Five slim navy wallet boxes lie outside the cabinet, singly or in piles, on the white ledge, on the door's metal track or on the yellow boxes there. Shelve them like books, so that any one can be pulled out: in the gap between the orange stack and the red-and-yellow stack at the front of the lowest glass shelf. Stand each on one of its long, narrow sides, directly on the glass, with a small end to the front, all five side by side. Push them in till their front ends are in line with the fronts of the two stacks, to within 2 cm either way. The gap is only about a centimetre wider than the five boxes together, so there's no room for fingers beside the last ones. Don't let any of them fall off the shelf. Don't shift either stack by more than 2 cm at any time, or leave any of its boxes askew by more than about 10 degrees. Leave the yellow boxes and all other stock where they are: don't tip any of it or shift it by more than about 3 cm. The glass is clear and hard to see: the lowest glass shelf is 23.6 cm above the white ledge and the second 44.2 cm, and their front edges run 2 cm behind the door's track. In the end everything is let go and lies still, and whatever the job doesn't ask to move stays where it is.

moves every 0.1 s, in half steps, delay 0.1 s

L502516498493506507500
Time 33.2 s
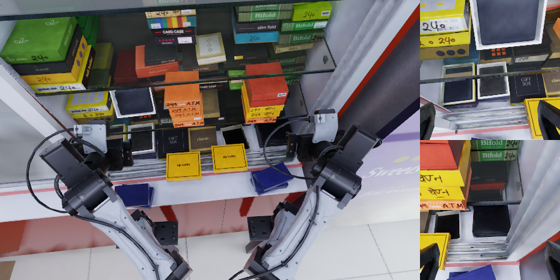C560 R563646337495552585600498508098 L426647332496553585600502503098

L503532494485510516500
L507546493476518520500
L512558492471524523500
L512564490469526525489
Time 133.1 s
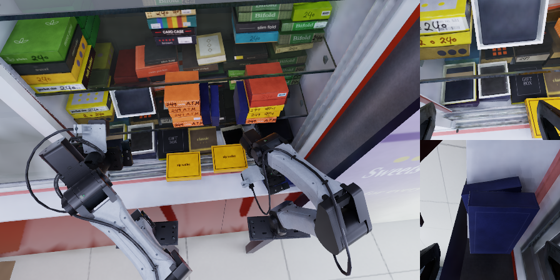C560 R552703326537593507476502597097 L426647332495553585600502504097

R499496504
hold
hold
hold
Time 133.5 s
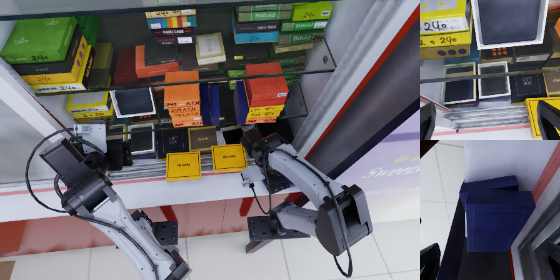C560 R552702326536593509474501597097 L426647332495553585600502504097

hold
R497508506505510497500
R496518511508520491500
R493530517510528488500
R490538523511530486500
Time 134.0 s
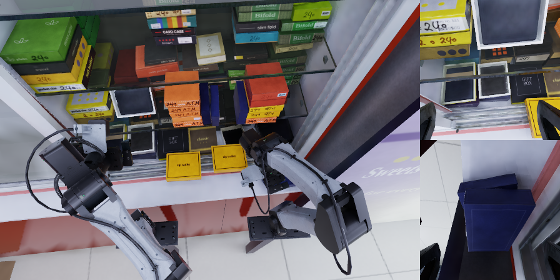C560 R552703327539592508478501598097 L426647332495553585600502504097

R492550513508524489500
R497562504505516493500
R501558496503510494500
R503548492501506496500
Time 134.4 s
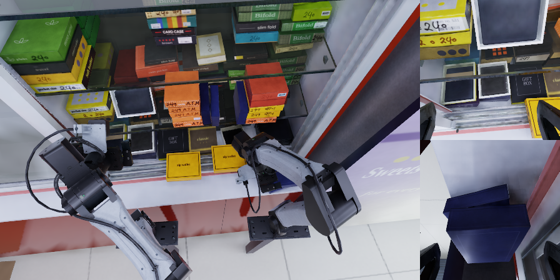C560 R551709328545589506487500599097 L426647332495553585600502504097

R500528498502504498492
R500518498502504498492
R501514496500504498484
R501514492498504498484
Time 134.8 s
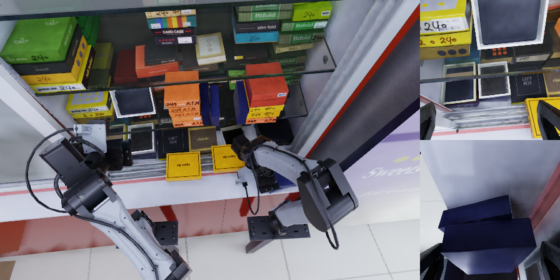C560 R551712329545589506488499599090 L426647332495553585600502504097

R503512492498502498484
R504512491498502498484
R503510492498502498484
R503510492496502497484
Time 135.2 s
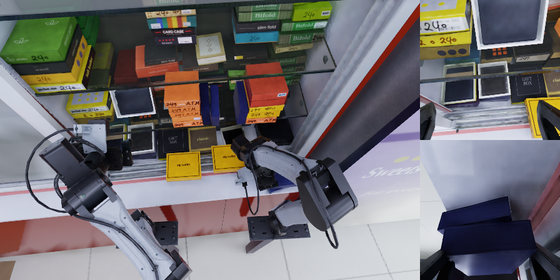C560 R551713329546589507488499599069 L426647332495553585600502504097

R504490491494502497484
R504470489494502497492
R494454487498498512492
R484442485502494525492
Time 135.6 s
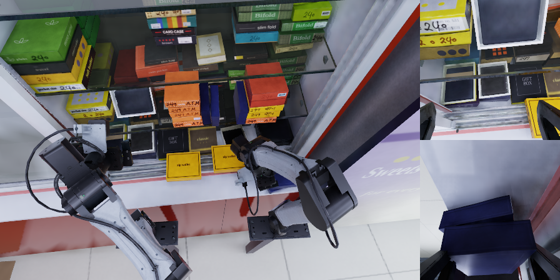C560 R551712328547588506489499599068 L426647332495553585600502504097

R474432489511490541490
R468430488514484545490
R466434488516480546490
R461438489516476546490
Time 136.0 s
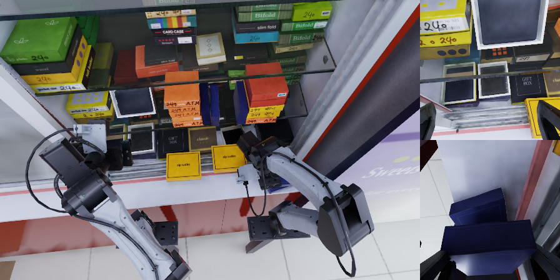C560 R548703327530594515487488598068 L426647332495553585600502504097

R457438490520474546490
R454436494522472547490
R450434497526470545490
R447432500528470546490
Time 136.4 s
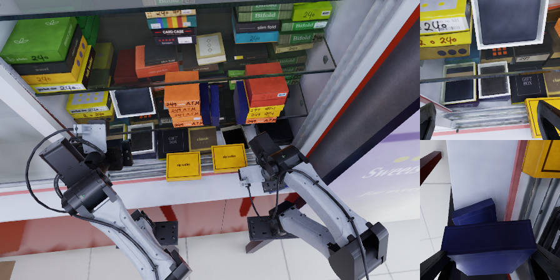C560 R544696325508596528482474595068 L426647332495553585600502504097

R443430502531468544490
R440428505534468545490
R435422508538466546490
R433418512542466548490
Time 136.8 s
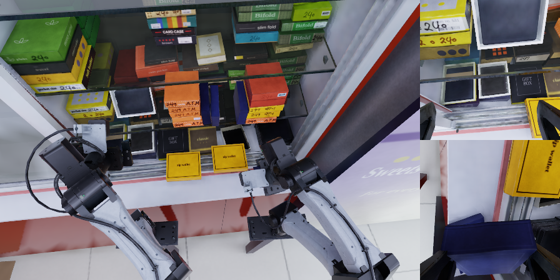C560 R539689322486591538477459588068 L426647332495553585600502504097

R430414514544466547490
R428410515546464547490
R428408515548464547490
R428406513548464547490
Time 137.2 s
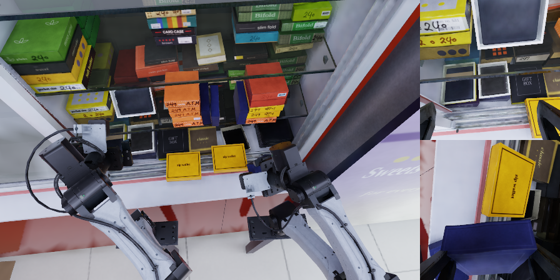C560 R532681322464580548476442578068 L426647332495553585600502504097

R429404511551464546490
R429400511553462546490
R431396512555462545490
R433390510557462545490
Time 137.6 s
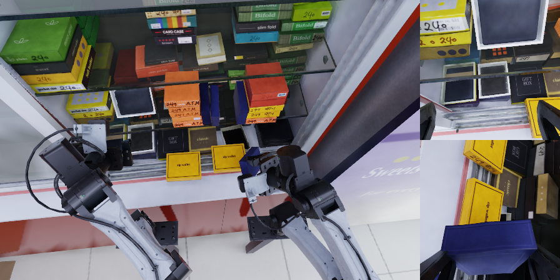C560 R525674322444564553478427565068 L426647332495553585600502504097

R435384508561462542490
R440378507563462542490
R446374504568462541490
R451372501570462539490
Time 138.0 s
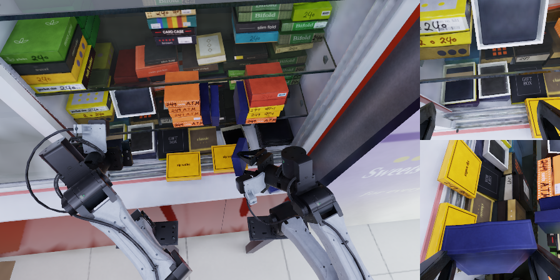C560 R517667324428544554484414549068 L426647332495553585600502504097

R456372494573462536490
R459372488575462534490
R468386486574466530490
R474398485570468527490
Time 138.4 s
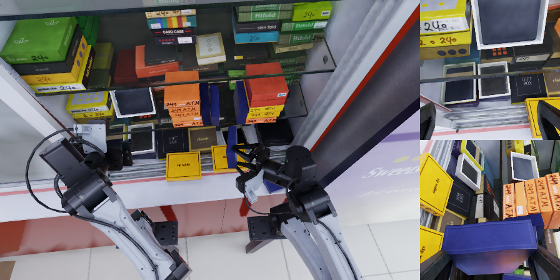C560 R512658325417522551492405529068 L426647332495553585600502504097

R483412483558476519490
R489420482548482513490
R493430480539486509490
R497442483533490508490
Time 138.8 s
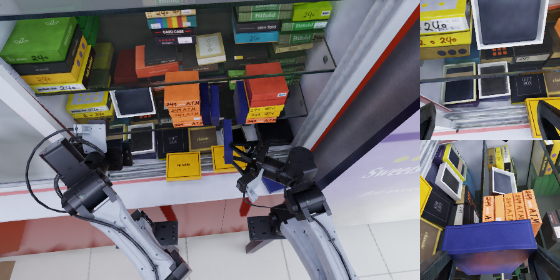C560 R510653325412509546497401514068 L426647332495553585600502504097

R499448486527492507490
R498454487526494505490
R500460490524496504490
R499466492520498504490
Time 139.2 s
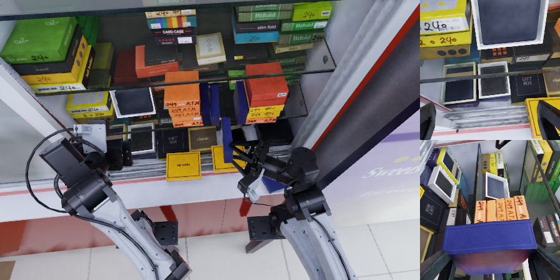C560 R509650324410505544499400508068 L426647332495553585600502504097

R501472492514500503490
R501482496508500501490
R502488498
R502494500
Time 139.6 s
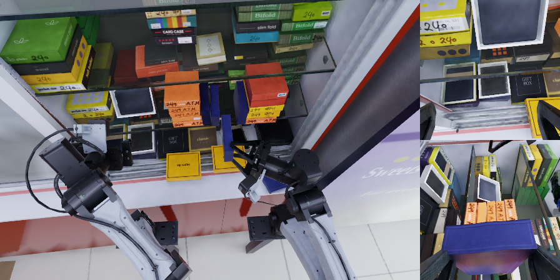C560 R509647323410501543500400501068 L426647332495553585600503504097

hold
hold
hold
R502496513502500500490
R504488525506498501490
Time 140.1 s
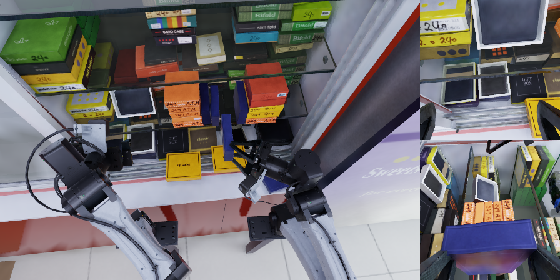C560 R510646323410500543500400500068 L426647332495553585600503504097

R502488553508498501490
R499490573508498501490
R493496582508496501490
R491496582508496501490
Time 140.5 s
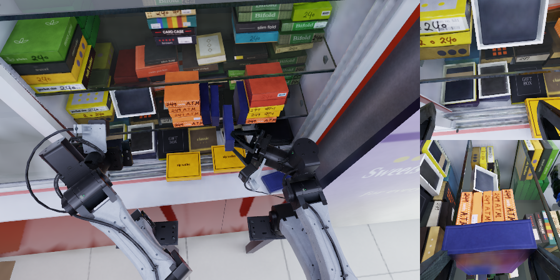C560 R510646333410500544500400500068 L426647332495553585600503504097

R493490558510498502490
R492492555510498502490
R491498559510498502490
R489508559506500501490
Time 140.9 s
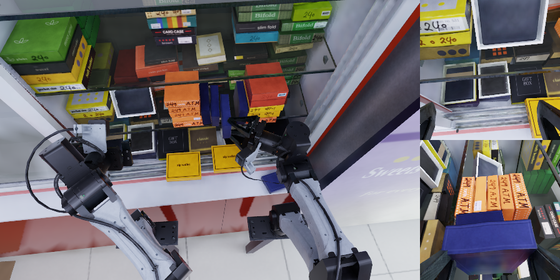C560 R509648343410501544500400502068 L426647332495553585600503504097

R488520557
R488524532500502500490
R489518516
R489520504500500500490
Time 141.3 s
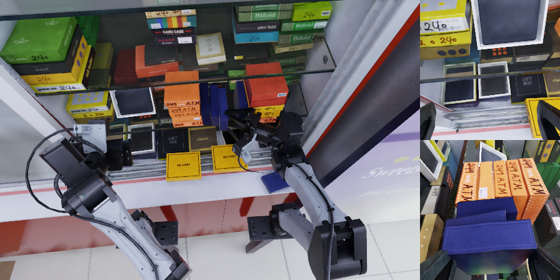C560 R508651353410501543500400502068 L426647332495553585600503504097

R490526498
R491526496
R492526497
R492526497494498499531
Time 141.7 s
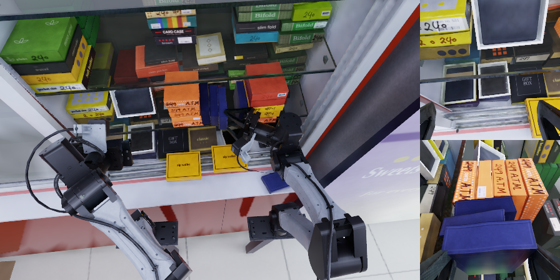C560 R507651353410500544500400499068 L426647332495553585600503504097

R492526497494498499531
R492528497492498499520
R494530497490500498500
R489528480490486498500
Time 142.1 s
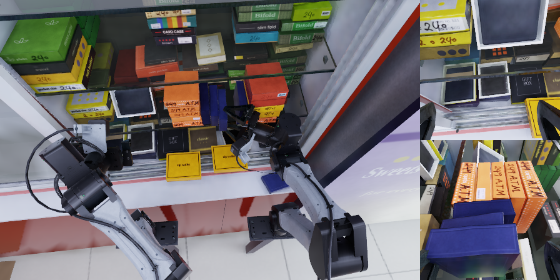C560 R506652353410499543500400498097 L426647332495553585600503504097

R486520465492478499500
R484514456494472499500
R486512463494476499500
R488510463496476499492
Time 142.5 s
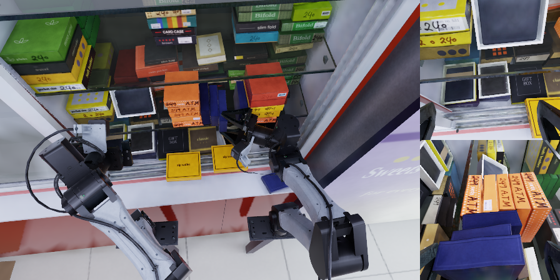C560 R505653350407500536500400500097 L426647332495553585600503504097

R490508466496478499492
R492508466496478499492
R494508468496480499500
R493508470496482499500
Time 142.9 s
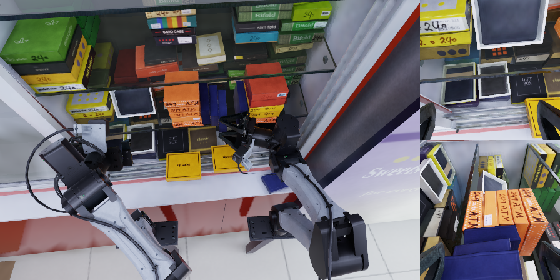C560 R503653345404500527500400500088 L426647332495553585600503504097

R495508473494482499500
R495510473494482499500
R496508477494486499500
R497508483494490499500
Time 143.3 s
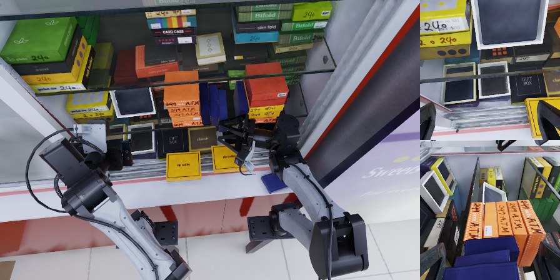C560 R503653342402500519500400499087 L426647332495553585600503504097

R498508489494494499500
R499508492494496499500
R499508494494496499500
R499508494494498499500
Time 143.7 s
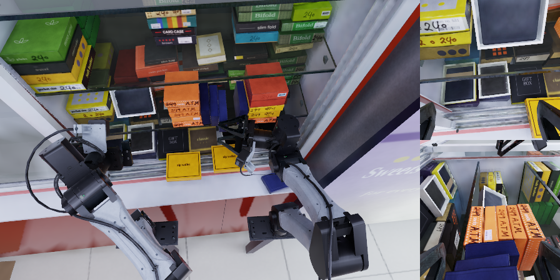C560 R502653341401500517500400499087 L426647332495553585600503504097

R499508496
R499508496
R500506498
hold
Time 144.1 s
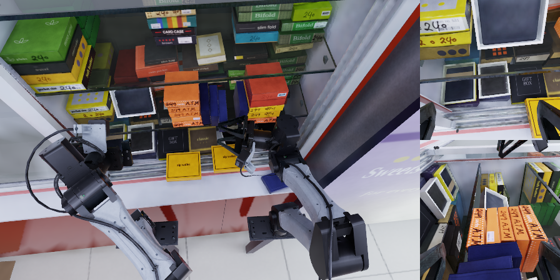C560 R502654341401501516499400501087 L426647332495553585600503504097

hold
hold
hold
R500506488496500499500
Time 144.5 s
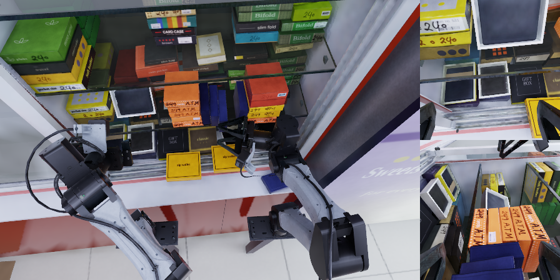C560 R502654341401501516499400502087 L426647332495553585600503504097

R502514476492500499500
R502516454490500498500
R503516442488502498500
R500522453476506496500
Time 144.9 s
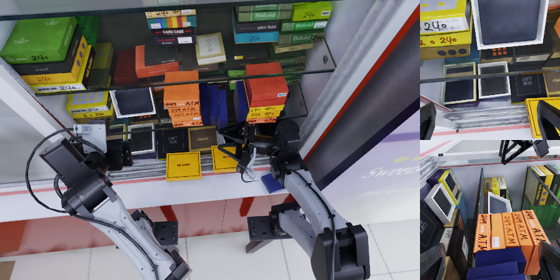C560 R503656337401502516499400504087 L426647332495553585600503504097

R499528473465512493500
R498548500452520487500
R502566513444526484500
R507574520445532480505
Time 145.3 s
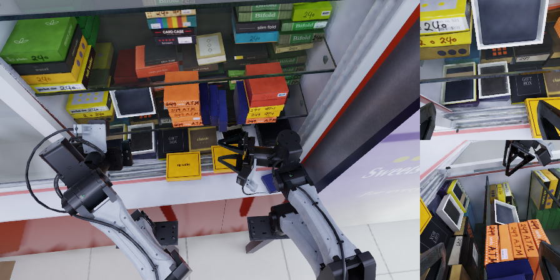C560 R502657328401505516497401511087 L426647332495553585600503504097

R512576521449534476505
R518578522452534473500
R522580522455536469500
R529576520459536466500
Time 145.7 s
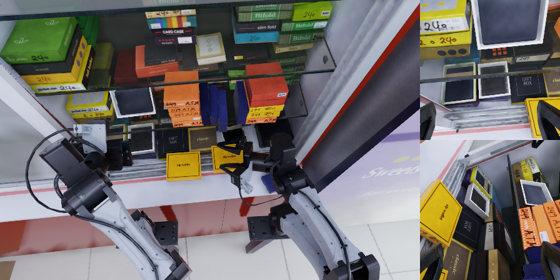C560 R503670330406523527489408538091 L426647332495553585600503504097

R533570518466536463500
R541560520470536462500
R545554519473534458500
R554548518475534457500
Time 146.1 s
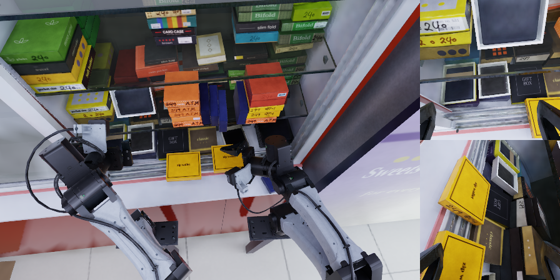C560 R508681331417544535481420556091 L426647332495553585600503504097

R556546516480532456500
R563542514480532454500
R567540510482530452500
R572532509482530452500
